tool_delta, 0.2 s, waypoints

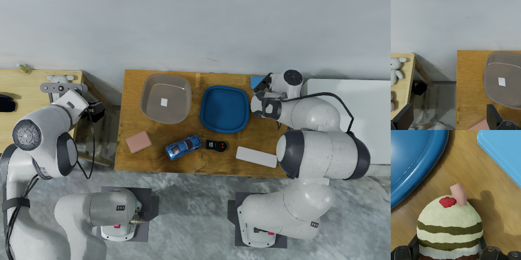R 343 1324 389, -2 100 -2, 69 2 73, 64. L -370 952 298, 4 87 50, 100 -2 -4, 88. Camera 1358, 0 98 21, 100 0 0

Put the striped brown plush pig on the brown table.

R506514511497499499460
